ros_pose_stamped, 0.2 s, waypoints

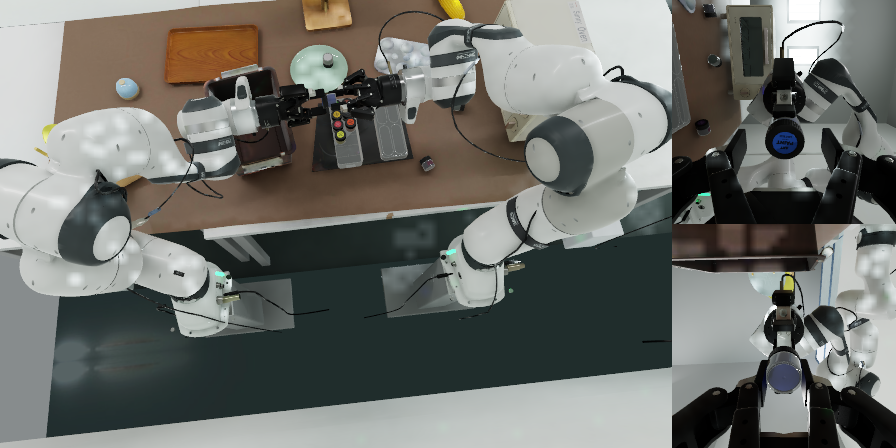R 358 -37 244, -8 100 -1, -100 -8 1, 33. L 356 -9 243, 8 -100 0, -1 0 100, 70. Camera -209 7 1086, 28 -2 -96, -10 -99 -1
right_pose: {position: {x: 0.3577, y: -0.0365, z: 0.2436}, orientation: {x: -0.521, y: 0.482, z: 0.520, w: 0.476}}
right_gripper: {position: 0.0332}
left_pose: {position: {x: 0.3555, y: -0.0087, z: 0.2433}, orientation: {x: 0.705, y: 0.027, z: 0.031, w: 0.708}}
left_gripper: {position: 0.0703}

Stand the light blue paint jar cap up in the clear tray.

right_pose: {position: {x: 0.3579, y: -0.0402, z: 0.2449}, orientation: {x: -0.525, y: 0.483, z: 0.518, w: 0.472}}
right_gripper: {position: 0.0000}
left_pose: {position: {x: 0.3552, y: -0.0071, z: 0.2443}, orientation: {x: 0.706, y: 0.028, z: 0.029, w: 0.707}}
left_gripper: {position: 0.0704}
